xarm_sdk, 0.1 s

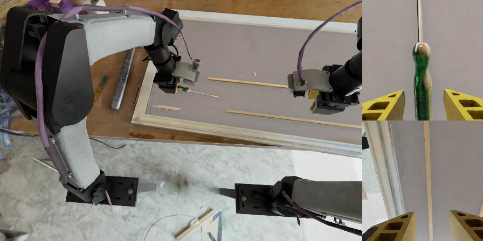R 251 -330 127, -1 1 -100, 100 -10 -1, 32. L 354 52 31, -4 -23 -97, -98 21 -1, 37. Camera 27 -8 545, 35 6 -93, 5 -100 -4
right.set_servo_cartesian([250.7, -330.2, 126.8, -179.4, -0.3, 84.4])
right.set_gripper_position(285)
left.set_servo_cartesian([354.0, 51.6, 31.0, -179.5, -13.7, -102.4])
left.set_gripper_position(331)

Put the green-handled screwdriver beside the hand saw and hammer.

right.set_gripper_position(286)
left.set_servo_cartesian([355.2, 50.5, 18.1, -180.3, -13.6, -102.4])
left.set_gripper_position(339)
